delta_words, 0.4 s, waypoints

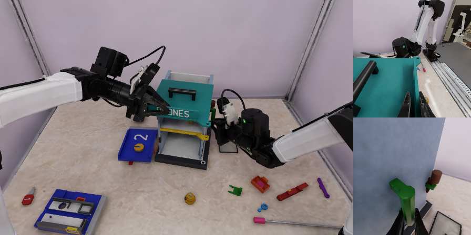R 130 529 596, -53 26 81, 84 0 55, 14. L -29 370 474, 95 24 -21, -21 -5 -98, 13. Camera 664, 0 65 76, 100 0 0

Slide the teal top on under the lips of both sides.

R right 0 close 14 L left 3 up 3 away 7 tipaway 1 ccw 2 tipleft 1 close 1
